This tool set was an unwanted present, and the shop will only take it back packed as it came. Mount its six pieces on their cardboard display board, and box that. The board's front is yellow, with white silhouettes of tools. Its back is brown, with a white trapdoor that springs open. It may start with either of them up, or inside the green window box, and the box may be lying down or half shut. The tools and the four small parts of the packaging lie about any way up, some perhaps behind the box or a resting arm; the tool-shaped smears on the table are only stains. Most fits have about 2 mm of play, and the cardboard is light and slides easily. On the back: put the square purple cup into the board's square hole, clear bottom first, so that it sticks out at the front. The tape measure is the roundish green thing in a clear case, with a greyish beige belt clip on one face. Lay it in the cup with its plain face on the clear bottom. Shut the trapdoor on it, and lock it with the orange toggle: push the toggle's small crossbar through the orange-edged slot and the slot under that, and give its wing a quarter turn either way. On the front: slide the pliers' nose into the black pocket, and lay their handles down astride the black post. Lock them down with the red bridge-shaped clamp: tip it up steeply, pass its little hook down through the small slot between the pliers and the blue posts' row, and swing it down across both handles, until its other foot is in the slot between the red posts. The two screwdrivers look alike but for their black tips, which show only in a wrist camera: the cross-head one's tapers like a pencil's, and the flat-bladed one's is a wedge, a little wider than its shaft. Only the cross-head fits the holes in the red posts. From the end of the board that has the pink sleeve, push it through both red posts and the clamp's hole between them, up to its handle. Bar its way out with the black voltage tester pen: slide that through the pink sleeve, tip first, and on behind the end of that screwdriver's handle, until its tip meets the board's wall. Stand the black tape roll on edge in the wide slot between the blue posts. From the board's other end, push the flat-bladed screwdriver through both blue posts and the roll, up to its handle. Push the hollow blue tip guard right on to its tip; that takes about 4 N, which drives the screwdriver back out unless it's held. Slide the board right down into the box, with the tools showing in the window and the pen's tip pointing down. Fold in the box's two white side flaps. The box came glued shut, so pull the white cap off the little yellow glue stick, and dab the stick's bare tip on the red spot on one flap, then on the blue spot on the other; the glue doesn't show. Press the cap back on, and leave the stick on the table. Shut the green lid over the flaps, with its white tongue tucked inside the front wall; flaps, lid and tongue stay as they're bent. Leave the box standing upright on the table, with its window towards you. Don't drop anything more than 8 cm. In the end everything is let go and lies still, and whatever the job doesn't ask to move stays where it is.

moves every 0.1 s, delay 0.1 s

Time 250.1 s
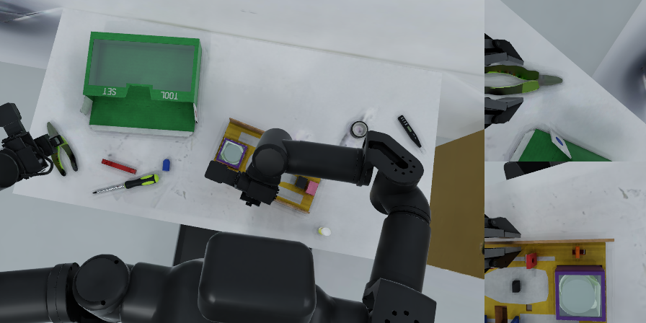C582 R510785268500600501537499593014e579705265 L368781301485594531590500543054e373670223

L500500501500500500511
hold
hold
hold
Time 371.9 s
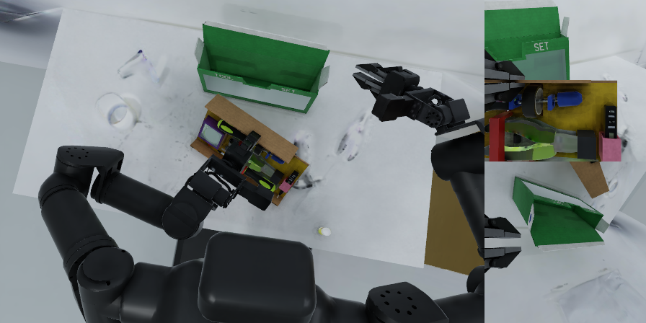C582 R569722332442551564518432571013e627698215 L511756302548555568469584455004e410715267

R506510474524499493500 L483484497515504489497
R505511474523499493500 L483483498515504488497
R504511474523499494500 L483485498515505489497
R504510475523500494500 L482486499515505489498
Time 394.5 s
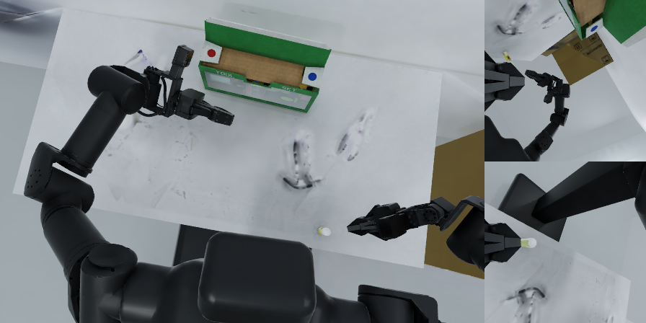C582 R573766243431570482475500597000e634671197 L497738308592496461477414455000e408717264

hold
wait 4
R494507498500500500540
R488513496500500500540
R484515495500500501536
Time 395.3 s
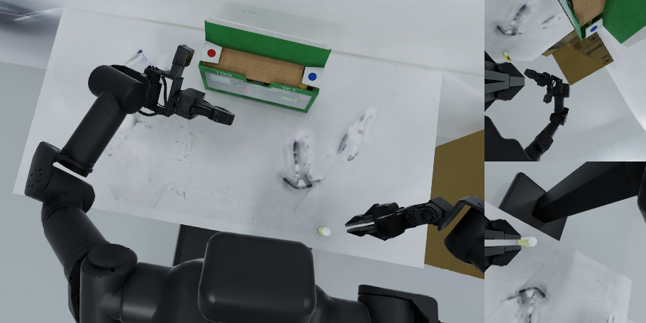C582 R571769243432571483476500597028e634675196 L497739308592496461477414455000e408717264

R484515495500500501516
R482517494500500501506
R481517493
R480517493
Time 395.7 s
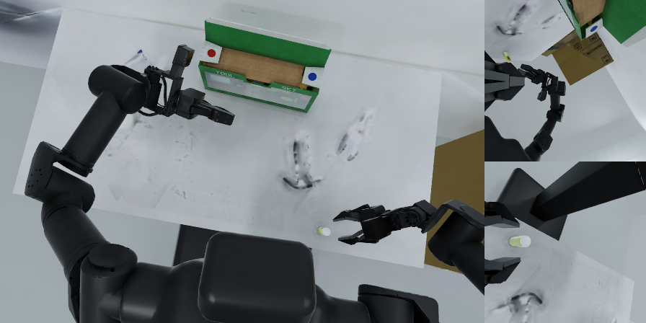C582 R565775242431571483476499597044e633682193 L497739308592496461477414455000e408717264

R480518493
R487510496
R495502499
hold
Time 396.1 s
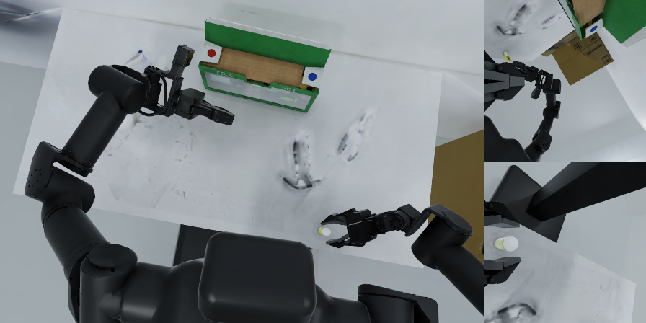C582 R559781240431570483476500597044e631690191 L497739308592496461477414455000e408717264

hold
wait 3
R500500499500500500460 L500500500500500500540
R500500499500500500460 L500500500500500500540
R500500499500500500467 L500500500500500500536
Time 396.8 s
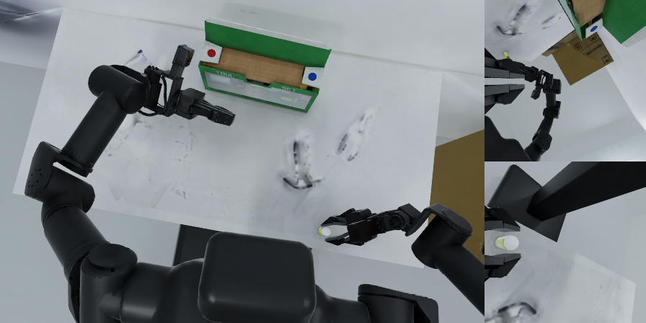C582 R559781240431570483476499597027e631690191 L497739308592496461477414455019e408717264

R500500499500500500479 L500500500500500500517
R500500499500500500479 L500500500500500500506
R500500499500500500479
hold
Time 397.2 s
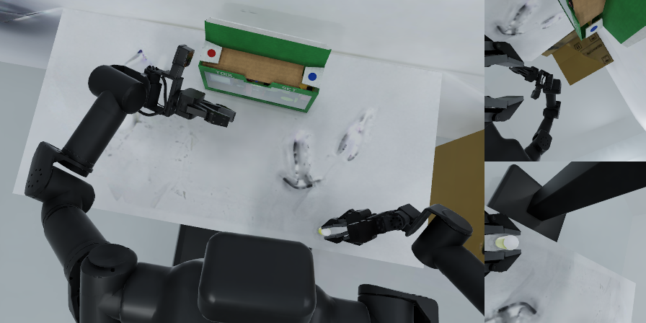C582 R559781240431570483476499597021e631689191 L497739308592496461477414455044e408717264

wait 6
R498481502501499501490
R497463504503498502490
R489465517515494507490
R479474526525490513490
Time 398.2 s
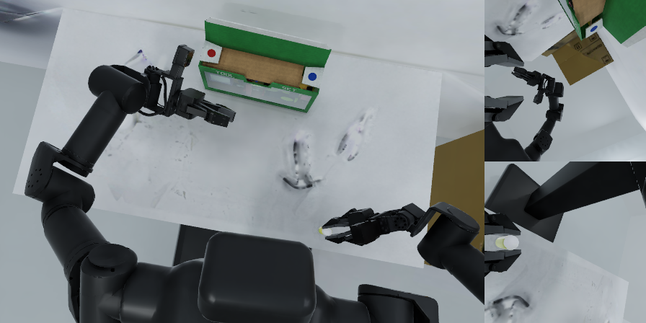C582 R558772241429569485473493596021e632684193 L497739308592496461477414455044e408717264

R475481531528491515490
R476483534530493514490
R476483534531494513490
R476482535531494512490
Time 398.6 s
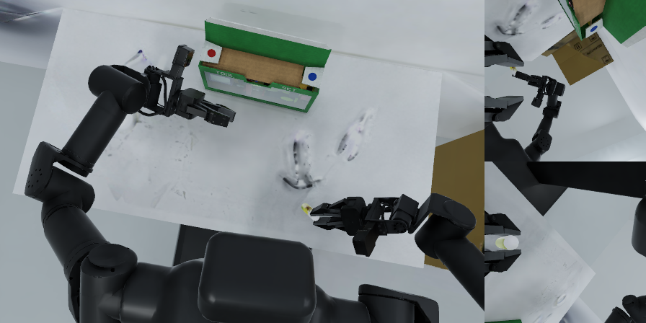C582 R548764252417556500466450580021e629694192 L497739308592496461477414455044e408717264

R476482535532495511490e479543500
R476481536533497510490e476543501
R476481536533499509490
R477480535533499508490
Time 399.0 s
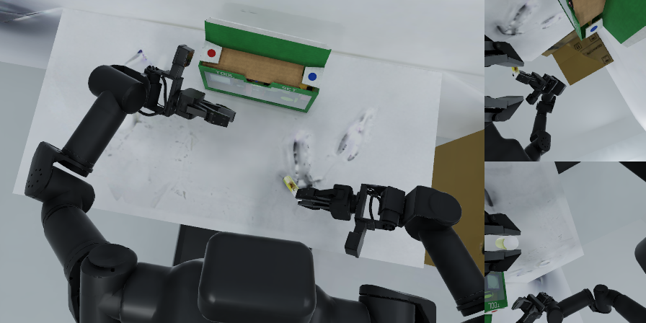C582 R537758264410540516471415544021e621710192 L497739308592496461477414455044e408717264

R476479535533501506490
R476479535534502505490
R475478533534503505490
R476479532534505504490
